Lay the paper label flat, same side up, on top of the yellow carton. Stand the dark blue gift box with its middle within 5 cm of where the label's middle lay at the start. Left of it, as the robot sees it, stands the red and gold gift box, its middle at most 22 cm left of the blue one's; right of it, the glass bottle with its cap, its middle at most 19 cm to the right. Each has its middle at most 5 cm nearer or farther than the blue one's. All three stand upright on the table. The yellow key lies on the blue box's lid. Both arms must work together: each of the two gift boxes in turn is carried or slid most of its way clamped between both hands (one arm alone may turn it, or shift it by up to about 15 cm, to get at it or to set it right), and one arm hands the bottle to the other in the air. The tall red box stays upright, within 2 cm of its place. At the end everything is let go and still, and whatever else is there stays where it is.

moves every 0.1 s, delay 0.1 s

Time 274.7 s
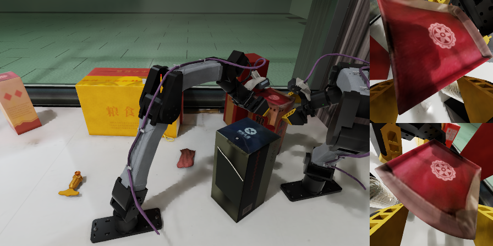C533 R589600432429555543534473590088 L568603433575566502526473407089

R497506492492500503500 L504496499
R497506492492500503500 L504497499
R497506492492500503500 L503497499
R497506492493500503500 L503497499
R497505493494500502500 L503497499
R498503494496500501500 L504497498
R498502495497500501500 L503497499
R498502495497500501500 L503497499
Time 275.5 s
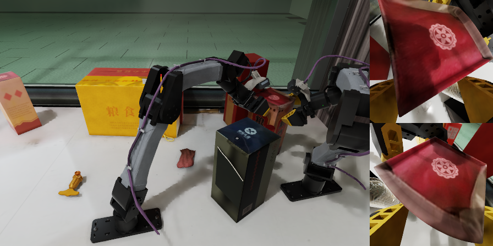C533 R589601431428556541534477591088 L568602433575566502526473407089

R498502496497500501500 L503497499
R496499495497499502500 L508493496502502497500
R493497495498499504500 L512489494502504495500
R491494495499498506500 L516486492503505493500
R489491494499498508500 L519483491503506491500
R490492495500498507500 L518484491503506491500
R490492496500498507500 L517484492503506492500
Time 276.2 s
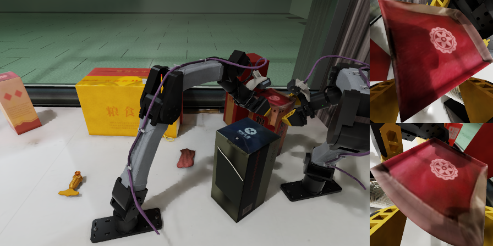C533 R588601430427556540534479592088 L569602432575566502526473407089

R490487496499498507500 L514484491501505493500
R491482497498499507500 L511483490500505495500
R490480500498498507500 L506474491500503493500
R490478504498497507500 L501465493501502492500
R486476509500495506500 L495463495502499491500
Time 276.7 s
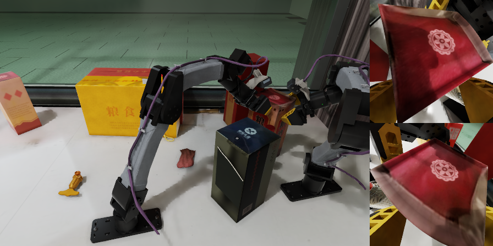C533 R587600430426556538533482592088 L569601432575566501526473407089

R482473512501493505500 L488458496503497491500
R478472511503492504500 L484456496505495491500
R477474510504492504500 L483457497506493491500
R479478508504493504500 L486460496507494491500
R481481509504494503500 L489461498508495491500
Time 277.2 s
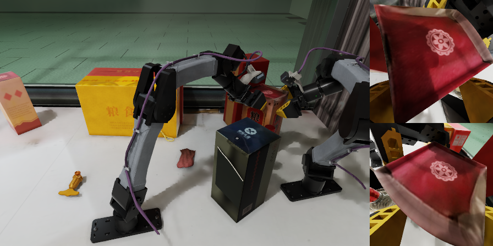C533 R581595433421555527524487596088 L562597433574567507534471411089

R488483509505497503500 L496464500508497490500
R493485508505498503500 L500466500508499490500
R496486507506500502500 L504468499508501490500
R496486506506499502500 L504468499508502490500
R496486505506499502500 L504468499508502490500
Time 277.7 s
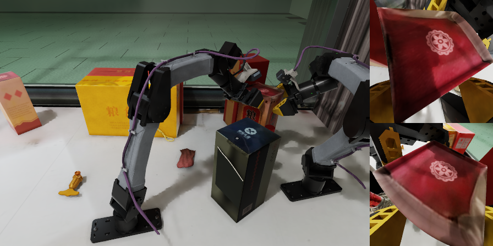C533 R578594433419554523521489597088 L559595433573567511539472412089

R496486505506499502500 L504469498508502490500
R496486505506499502500 L504469498508502490500
R496486505506499502500 L504469498508502490500
R497486505506499502500 L504469498508502490500
R496486505506499502500 L504469498507502490500
R497488504506499502500 L505471498507502491500
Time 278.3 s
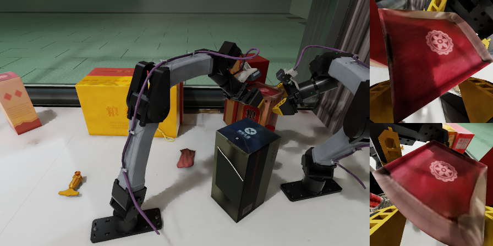C533 R577593433419554524521489597088 L559594433574566512539472412089

R497490504505499502500 L505473498506502492500
R497490504506499502500 L505474498506502492500
R497490504506499502500 L505474498506502492500
R497490504506499502500 L505473498506502492500
R497490503505499502500 L505474497506503492500
R497490503505499502500 L505474497506503492500
R498490503505499501500 L505474497505503492500
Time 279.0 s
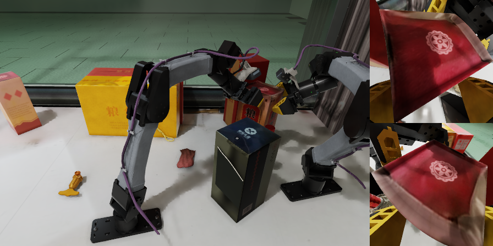C533 R577593434419554524521488597088 L559594433574566513539473412089

R498490503505499501500 L505474497505503492500
R498490503505499501500 L505474497505503492500
R498491503505499502500 L505474497505503492500
R498491503505499502500 L505474496505503492500
R498491503505499501500 L505475497505503492500
R498491503505499501500 L505477497505503492500
R498492502505499501500 L506480497504503493500
R498492502505499501500 L506484496503503494500
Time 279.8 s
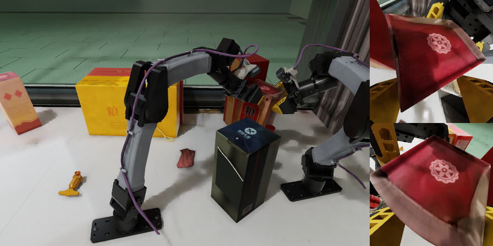C533 R577593434419553524521488597088 L559591433575564514539474412089

R498492502504499501500 L506487496503503495500
R498492502504499501500 L506487495502503495500
R498492502504499501500 L506488495502503495500
R491489502505496502500 L500488495502501496500
R484486502506493503500 L494488494501498497500
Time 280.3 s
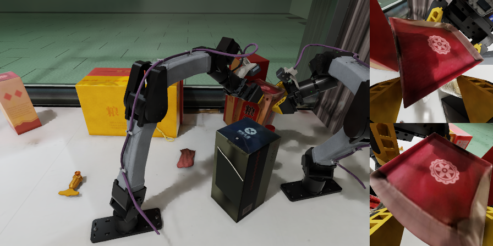C533 R577592434419553524521488597088 L559590434576563515539475411089

R474484502507489503500 L483490492499494499500
R467483502506486504500 L476494491498491502500
R458484501508483503500 L468497489497487503500
R452485501509482503500 L463500489496485504500
R446484496511481503500 L458500486496483503500
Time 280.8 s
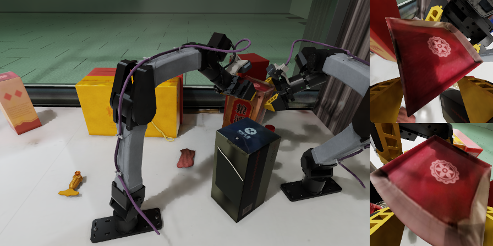C533 R566589433415551513505484599088 L548587430572566523550475417089

R444482495512480504500 L456498486496481502500
R443480490512481505500 L456496483496480500500
R443478487512481507500 L457494482497479500500
R444477482511483507500 L461493477497481500500
R445475480509484508500 L463492475498482500500
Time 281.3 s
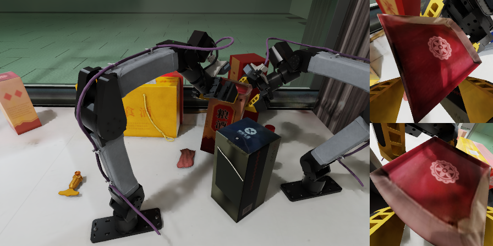C533 R545587425414551491478479595088 L529584418562571533567473431089

R447474477508486508500 L466492473499483500500
R448472475507487508500 L469491471499485500500
R448471473507488508500 L469492471499486501500
R448471473506489508500 L468492473499486501500
R447475473506490508500 L467496474499486501500
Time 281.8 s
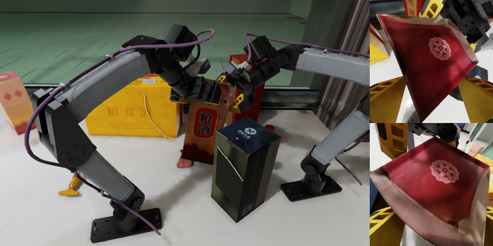C533 R528581413416549475461477589088 L514578403556572542578472444089

R445478473506491508500 L466500476500485501500
R442485475506491509500 L463508479500484502500
R440491477506491509500 L461514482501483502500
R441500481505491510500 L460522490501482503500
R443505484505491511500 L459527495502481503500
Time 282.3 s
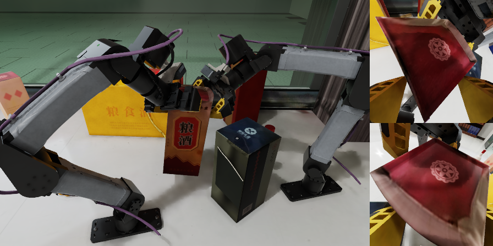C533 R509580397422548459444478580089 L496576385552570549584469456089

R450507489505492511500 L465530502501482503500
R455505490505491512500 L470529504502484503500
R463500492505492513500 L479524507502488503500
R469496494505493514500 L486520508503491503500
R476489496506495514500 L493513510503493503500
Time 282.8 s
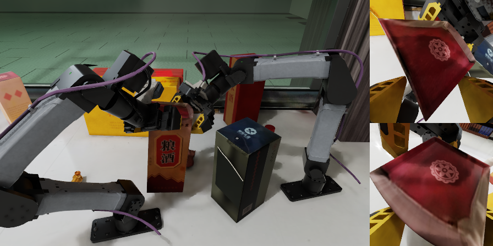C533 R496590392428548451437481575089 L484586379547571553588467466089

R481484497506496514500 L497508512503494503500
R484481498506496514500 L499504513503494503500
R484481498506497513500 L500504513502494503500
R485481498506497513500 L500504513502494503500
R485481498506497513500 L500504513502494503500
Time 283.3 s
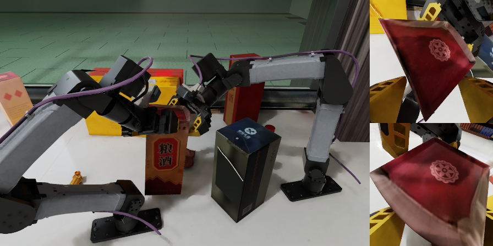C533 R494591391428548450436481574089 L483587378546570554589467467089

R485481498506497513500 L500504513502494503500
R485481498506497513500 L500504513502494503500
R485481498506497513500 L500504513503495503500
R486485502505496511500 L499505514502493503500
R488489505503495508500 L498506515501492503500
R488490509503494508500 L498506516500490503500
R489491512502493508500 L498506516499490502500
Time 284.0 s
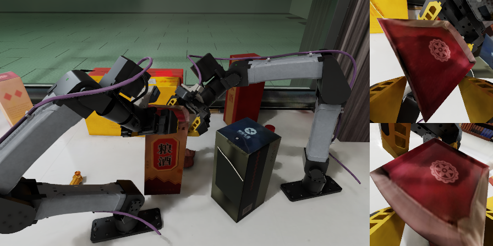C533 R493591392429548449434479573089 L482588378545571554589467469089

R490492512502491508500 L499507517499489501500
R490495511501490507500 L498507517498488500500
R491498509501489506500 L499508517499489500500
R492500508500489505500 L499508517499490499500
R494502506500489504500 L500507518500490498500
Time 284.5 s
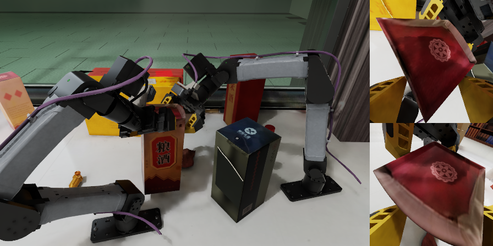C533 R490591395432545442429478567089 L481588380541571557591466477089

R495503505499488503500 L500505518500491497500
R495503504499487503500 L500504519502493497500
R496505503498487502500 L501502520503493497500
R498507502497487502500 L501503520504495497500
R500509500496487501500 L501502520503495497500
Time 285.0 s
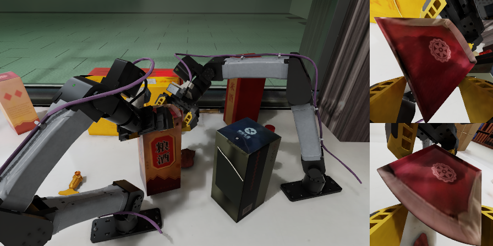C533 R486593399440543433421478557089 L478591383537572559592462490089

R500511499497490501500 L503503518504497497500
R502513497498492502500 L504503517505498498500
R504511495499494502500 L504501516505499499500
R503507495498496501500 L503498516506499500500
R503507496498497500500 L503496516506499500500
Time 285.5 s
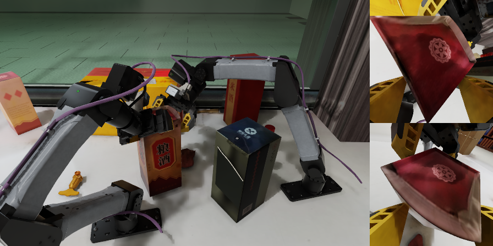C533 R485595400444541428417476551089 L478593384537572559591459493089

R503508496497497499500 L503496516506499500500
R503508496497497499500 L503496516506499500500
R503508495497497499500 L503496516505498500500
R503508496497497499500 L503496517505498500500
R503508496497497499500 L503496517505498500500
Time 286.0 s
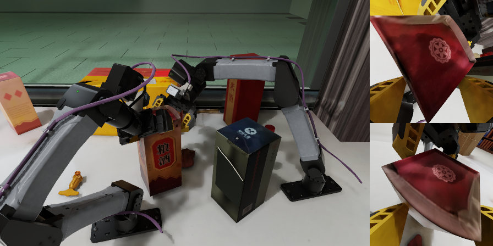C533 R485595400444541428417475550089 L478593383537571559591459492089

R504505491501498499500 L502498514506497501500
R505503486504498499500 L503500512506497502500
R505503482505497499500 L502503510506497502500
R505502479505497499500 L502503509505496501500
R506504480506498499500 L502504510506495500500
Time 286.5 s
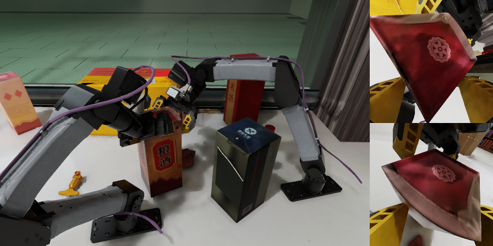C533 R485596398445542428417475549089 L478595382537572559591460490089

R506506481505498500500 L503506511506495500500
R504510485505498500500 L501508514506494500500
R502512489504499501500 L498509517506492501500
R501513491504499500500 L498508518506492501500
R501518492504499499500 L497512517504492503500
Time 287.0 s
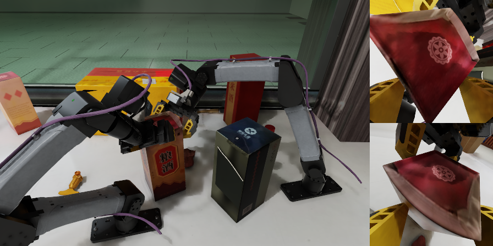C533 R486599395446544428416475548089 L480599379541571557590459487089

R501517493504499498500 L497511517504492504500
R501517493504499498500 L497511516503492504500
R500517492503499498500 L496510516502492505500
R500517492503499498500 L496510516502492505500
R500517492503499498500 L496510516502492505500
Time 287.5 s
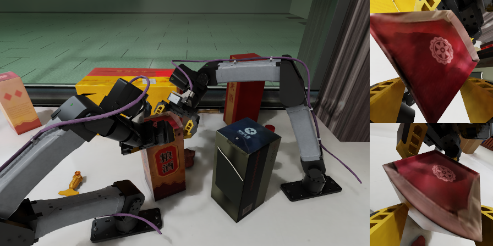C533 R487599395446544429416474548089 L480599379542569559589457487089

R500516492503499498500 L497510516502492505500
R500517492503499497500 L497510516502492505500
R500516492503499497500 L496510516502492505500
R503512502502501497500 L495508509502496504500
R505507512501504496500 L494506502503500502500
R507505516501504496500 L495506502502501502500
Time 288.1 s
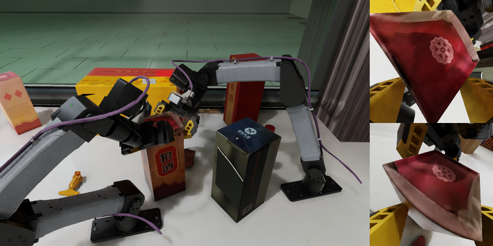C533 R487599396445544429416474548089 L480599379542569559589457486089

R509504521501503496500 L496506503501500503500
R510501522501503496500 L497507503501500505500
R511500523500502496500 L497508502501500506500
R513496520502504493500 L493503502498501509500
R513490518504507492500 L487498504496498513500
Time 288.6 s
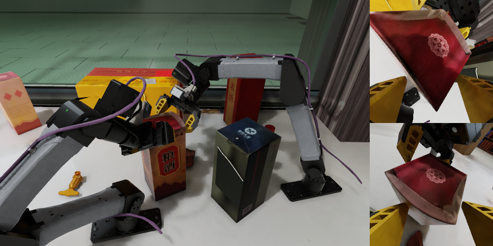C533 R488595400443544430418470548089 L481598378548566557587454480089

R519479511508509491500 L484493505495498516500
R526471507512511489500 L487494498492504518500
R538461495517512489500 L484499497492505519500
R547451484520511490500 L479501497492502519500
R555457469521509489500 L476502499493501519500
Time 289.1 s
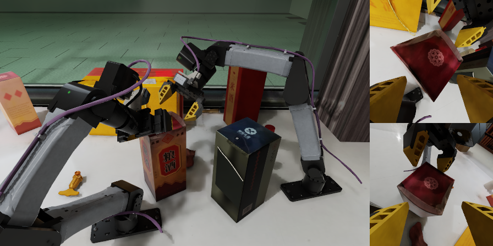C533 R492582400440551438420466549089 L477589381540569560591462484089

R557467464521508488500 L476501500493501519500
R558486465521507487489 L469501503494497520500
R556496467522507486489 L464499505495495521500
R556505468523506488487 L459499506495494521500
R556512468524505488492 L459499506494494520500
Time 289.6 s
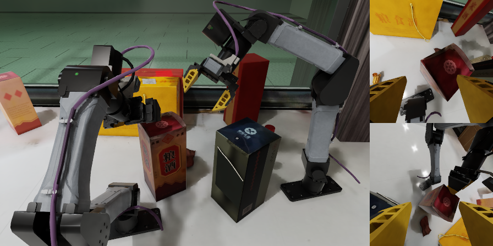C533 R511564376443564449418456537077 L467583386520572566598479493089

R556520470525503490495 L458502504492495518491
R553524473526502492500 L459504503491496516491
R550533477528501494500 L455509500490497514489
R546537480530500497500 L455513498489499512493
R539547488533499501500 L452520494487502509488
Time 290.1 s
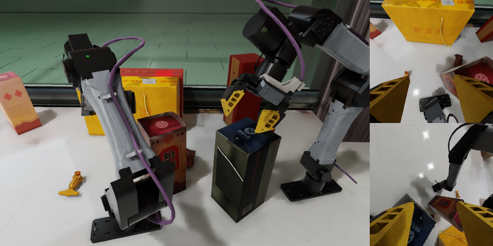C533 R532566354451576456413453515071 L450578390495572569600498509078

R531552494535497505500 L451525492486505507491
R519559503535496509500 L449532487486509503487
R509559505533495513500 L449538484486512500491
R501562509532494516508 L448549482487515496494
R496561509531491518508 L450558481488518492500
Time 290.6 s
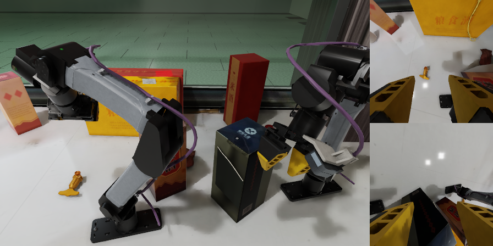C533 R553591340461589478414456475072 L423585387482578559598512514058

R491562512529489518513 L456569482490519491500
R487561513527488518508 L462575483492519491500
R481557516525489518508 L477580489495517492500
R478554516522490518505 L485581493496514493500
R472546516518493516500 L496577499497509494500
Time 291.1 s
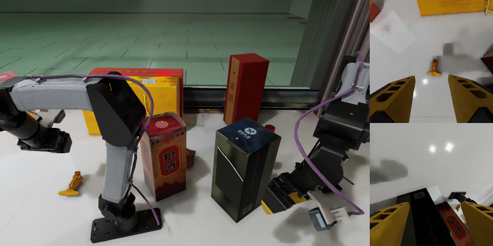C533 R556620339455589495427461444088 L403610383498584554600505495057

R469541517516495514500 L502570501497506494500
R468529516512498512500 L507556502498503495500
R469521518510500511500 L509546502498502494500
R476511519509502509500 L511532500497501493500
R483507519509503508500 L512523497497500492500
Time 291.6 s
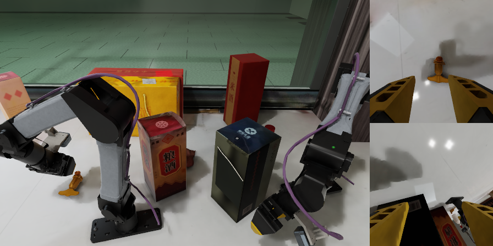C533 R550634339449586497436460434090 L400630385499584554599508489057

R489505520509503506500 L515518495497500490500
R491506523510504505500 L518518493496499488500
R493506524510505504500 L521518492496499487500
R493507525510505504500 L522518492496499486500
R494507525510506504500 L522518492496499486500
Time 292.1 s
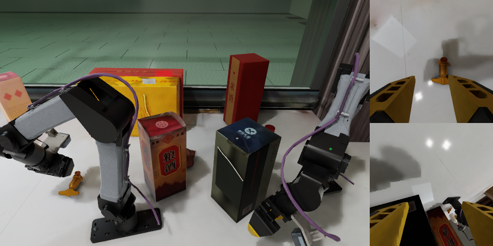C533 R548634338447584495439457433090 L398631386496584554598512488057

R494507525510506504500 L522518492496499486500
R494506525510506504500 L522518492496499486500
R494506525511505504500 L523518492496499486500
R494506525510505504500 L523518492496499486500
R494506525510505504500 L523518492496499486500
R494506525510506504500 L522517492496499486500
R494506525510506504500 L522517492496499486500
R494506525510506504500 L520515493496499487500
R494506525510506504500 L519513493496499488500
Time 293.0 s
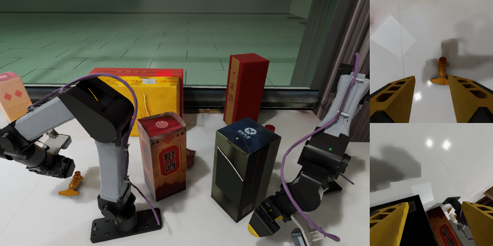C533 R548634338447584495439457433090 L398632386497584554599511488057

R494506525510506504500 L519513493496499488500
R494506525510506504500 L519513493496499488500
R494506525510506504500 L519513493496499488500
R494506525510506504500 L519513493496499488500
R494504522509505504500 L518511493497499489500
R495501516508504503500 L515507494497499491500
R496500510506502503500 L510503495498499494500
